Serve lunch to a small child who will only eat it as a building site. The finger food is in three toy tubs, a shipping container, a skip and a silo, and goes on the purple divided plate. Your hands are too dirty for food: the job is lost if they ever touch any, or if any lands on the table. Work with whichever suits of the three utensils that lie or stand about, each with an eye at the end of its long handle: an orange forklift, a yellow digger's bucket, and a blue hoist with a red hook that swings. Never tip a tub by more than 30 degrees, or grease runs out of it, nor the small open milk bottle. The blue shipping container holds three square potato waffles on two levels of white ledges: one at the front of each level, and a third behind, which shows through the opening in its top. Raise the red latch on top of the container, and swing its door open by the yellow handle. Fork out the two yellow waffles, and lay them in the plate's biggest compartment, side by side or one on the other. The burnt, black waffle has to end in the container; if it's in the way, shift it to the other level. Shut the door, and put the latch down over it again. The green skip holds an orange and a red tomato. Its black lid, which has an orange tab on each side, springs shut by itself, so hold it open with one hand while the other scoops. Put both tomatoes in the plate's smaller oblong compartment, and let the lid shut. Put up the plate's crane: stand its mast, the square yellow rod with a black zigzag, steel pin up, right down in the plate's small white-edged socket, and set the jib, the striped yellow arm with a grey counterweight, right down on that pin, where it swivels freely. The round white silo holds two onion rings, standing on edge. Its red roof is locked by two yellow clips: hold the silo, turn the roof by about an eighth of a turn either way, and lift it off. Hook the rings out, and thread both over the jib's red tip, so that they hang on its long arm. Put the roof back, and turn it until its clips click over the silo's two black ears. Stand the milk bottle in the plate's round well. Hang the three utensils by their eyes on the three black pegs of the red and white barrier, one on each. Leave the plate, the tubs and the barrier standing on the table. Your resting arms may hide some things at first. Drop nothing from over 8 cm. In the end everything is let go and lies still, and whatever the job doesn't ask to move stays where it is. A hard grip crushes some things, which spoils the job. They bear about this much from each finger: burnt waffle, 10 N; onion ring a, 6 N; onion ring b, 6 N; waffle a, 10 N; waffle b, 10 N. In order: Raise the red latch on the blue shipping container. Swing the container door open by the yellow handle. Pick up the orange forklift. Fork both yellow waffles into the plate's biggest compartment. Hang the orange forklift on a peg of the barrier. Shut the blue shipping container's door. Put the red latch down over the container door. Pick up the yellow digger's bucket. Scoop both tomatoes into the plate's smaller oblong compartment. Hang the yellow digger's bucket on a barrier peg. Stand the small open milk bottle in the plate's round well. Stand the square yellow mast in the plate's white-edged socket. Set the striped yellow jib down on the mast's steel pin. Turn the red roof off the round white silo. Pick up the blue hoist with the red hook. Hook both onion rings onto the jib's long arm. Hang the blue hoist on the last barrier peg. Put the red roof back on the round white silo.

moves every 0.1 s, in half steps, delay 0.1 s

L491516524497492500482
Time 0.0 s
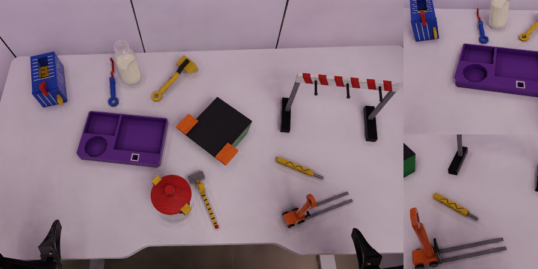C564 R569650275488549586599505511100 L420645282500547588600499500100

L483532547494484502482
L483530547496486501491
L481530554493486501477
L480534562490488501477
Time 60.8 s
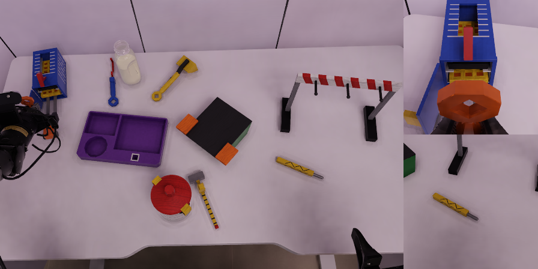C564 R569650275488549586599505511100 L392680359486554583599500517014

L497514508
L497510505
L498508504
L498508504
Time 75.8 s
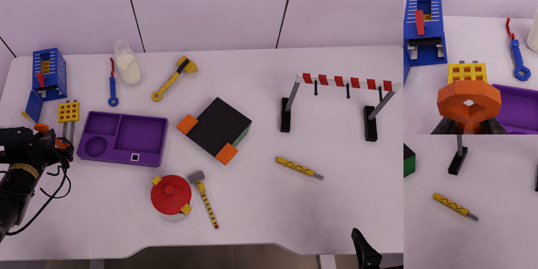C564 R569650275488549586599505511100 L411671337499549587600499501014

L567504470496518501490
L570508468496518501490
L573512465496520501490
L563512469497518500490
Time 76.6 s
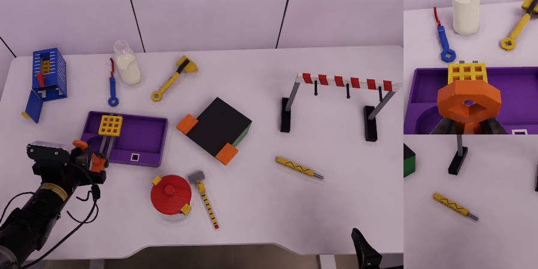C564 R569650275488549586599505511100 L433673327517549585598499481014

L536512484498510501490
L538514483498512501490
L529510488498508501490
L523506490500506500490
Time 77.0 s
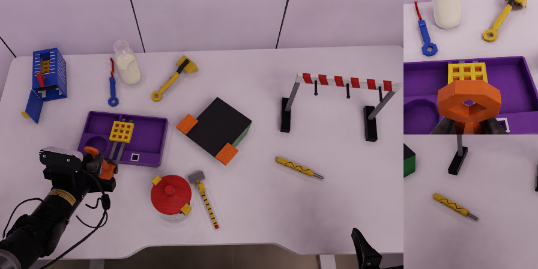C564 R569650275488549586599505511100 L438674325521550584597499476014

L522506492500506500490
L522506492500506500490
L522506494500506500490
L520508493500506500490
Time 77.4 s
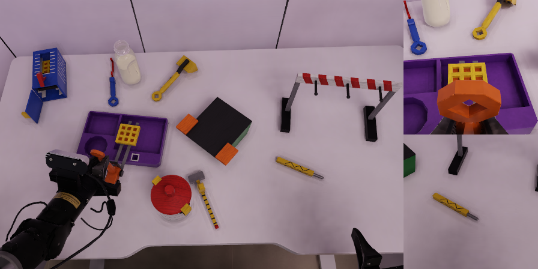C564 R569650275488549586599505511100 L441675324523549584596499474014

L520508493500506500490
L519510494500506500490
L514510495
L509510498
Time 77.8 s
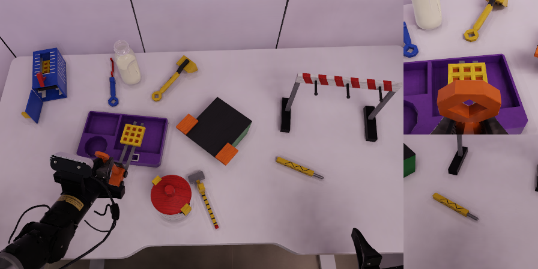C564 R569650275488549586599505511100 L443675323525548584596499472014

L506508498
L506508498
L506508498
L506508498
L504508499
L504508499
L504508499
L504508499
L504508499
L504508499
L504508499
L504508499
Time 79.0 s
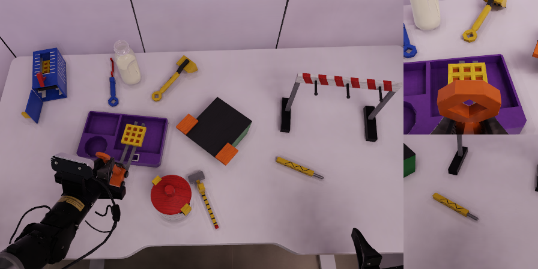C564 R569650275488549586599505511100 L443676323525548584596499472014

L504506499
L504504499
hold
hold
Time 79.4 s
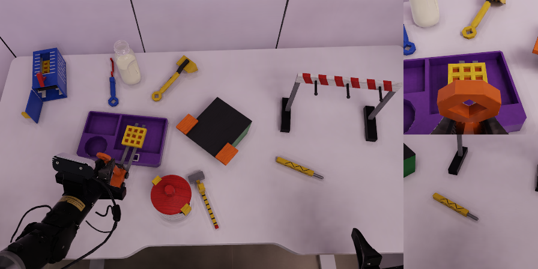C564 R569650275488549586599505511100 L443676323526549583596499471014

hold
hold
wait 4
L502494511487502503490
L507488523477502507490
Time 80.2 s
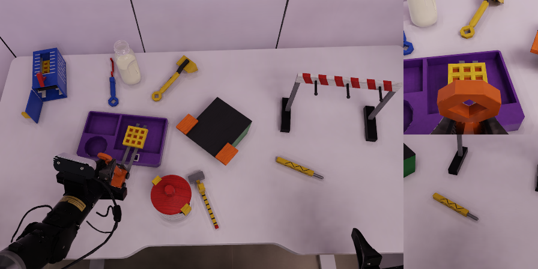C564 R569650275488549586599505511100 L444676323527552581595499470014

L509482535467502511490
L507478539460500512490
L506484537458500513490
L503490534458500513490
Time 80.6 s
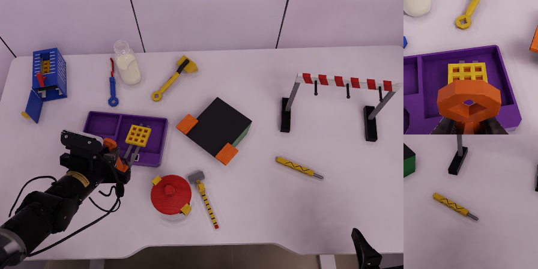C564 R569650275488549586599505511100 L447673331524568569595499468014

L504494531462500512490
L504492529467500511490
L504490526470500508490
L501488523473500508490
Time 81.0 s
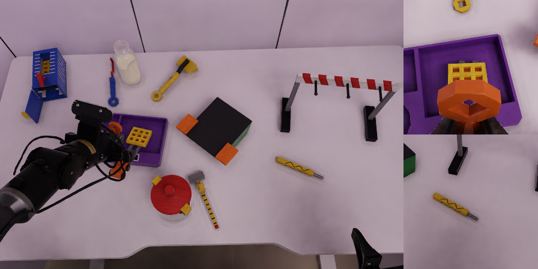C564 R569650275488549586599505511100 L448672336520579557595499468014

L501486523475500508490
L501484523475500508490
L498490513481500506490
L494494502490500504490
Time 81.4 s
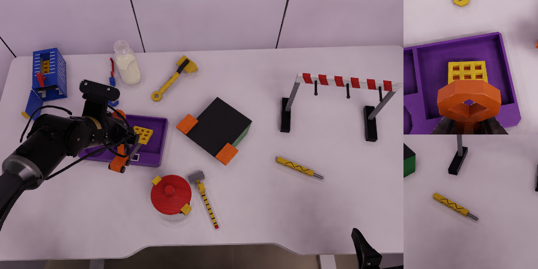C564 R569650275488549586599505511100 L450670341518586547595498468014

L492498497494498502490
L493496495
L487496482
L481496469
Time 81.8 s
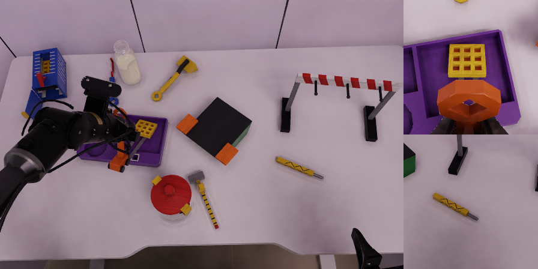C564 R569650275488549586599505511100 L449670340517587546595499467014

L477498456
L475498450
L475492447502496499490
L476486449504496499490
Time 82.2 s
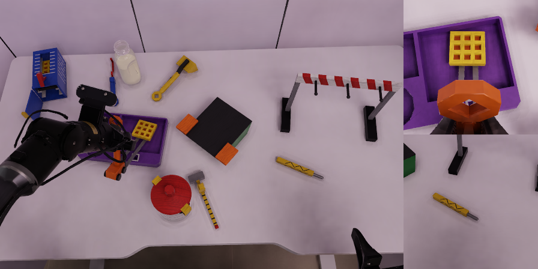C564 R569650275488549586599505511100 L447670332517587547595499468014

L481486461506496498490
L480474459514496495490
L478464450523496493490
L483470462519496494490
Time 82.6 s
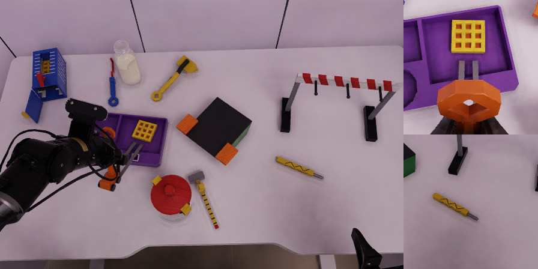C564 R569650275488549586599505511100 L444667326519583553595499468014

L489482481510496496490
L492492494
L495496497
L495496497
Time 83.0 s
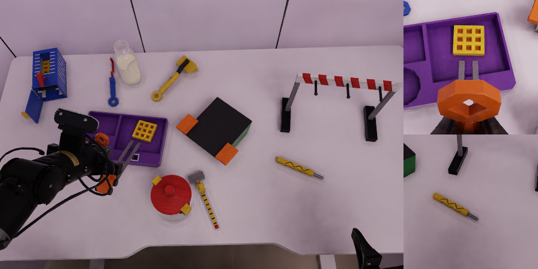C564 R569650275488549586599505511100 L444665324520580556595499469014

L493496498
L492496497
L492496497
L495496497
L495496497
L492496497
L492496497
L495496497
L495496497
L492496497
L492496497
L495496497
L495496497
L492496497
L492496497
L495496497
L495496497
L492496497
L492496497
L495496497
L477494504508492501490
L458494510517486501490
